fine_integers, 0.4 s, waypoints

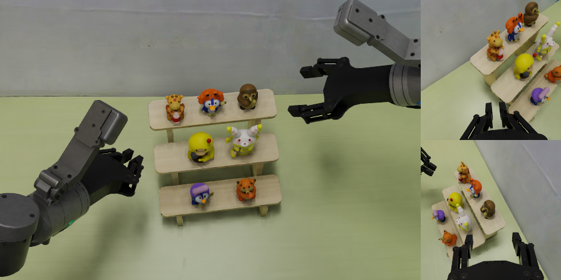R 546 -79 220, 31 75 -59, 93 -36 3, 60. L 480 174 154, 64 -47 -61, -59 -80 -1, 11. Camera 121 75 905, 46 -2 -89, -4 -100 0
54564,-7897,21995,-20010,-13868,-10391,6041,47981,17421,15420,24687,-8202,12186,1141

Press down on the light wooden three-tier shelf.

56368,-5540,22534,-18645,-15655,-8688,5506,48175,14257,14157,24292,-8912,11854,0
